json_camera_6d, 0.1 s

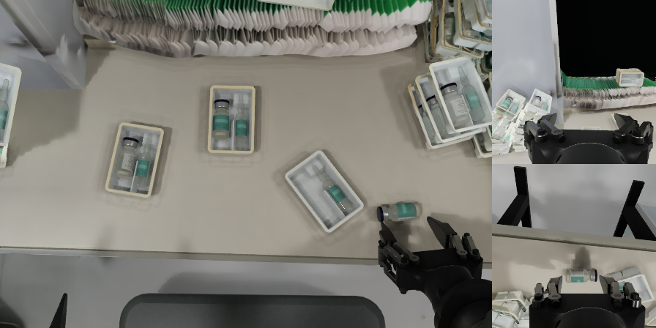R 202 76 679, -6 -38 92, -99 11 -2, 60. L -205 113 481, 17 -85 51, 98 17 -5, 89. Camera 714, -1 -23 -97
{"right": {"position": [0.202, 0.076, 0.679], "rotation": [0.099, 0.916, 0.389, -0.993, 0.114, -0.016], "gripper": 0.060}, "left": {"position": [-0.205, 0.113, 0.481], "rotation": [0.045, -0.508, -0.860, 0.985, 0.168, -0.048], "gripper": 0.089}}

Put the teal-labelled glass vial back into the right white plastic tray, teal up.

{"right": {"position": [0.201, 0.063, 0.672], "rotation": [0.098, 0.957, 0.272, -0.994, 0.106, -0.016], "gripper": 0.060}, "left": {"position": [-0.205, 0.113, 0.481], "rotation": [0.045, -0.508, -0.860, 0.985, 0.168, -0.048], "gripper": 0.089}}
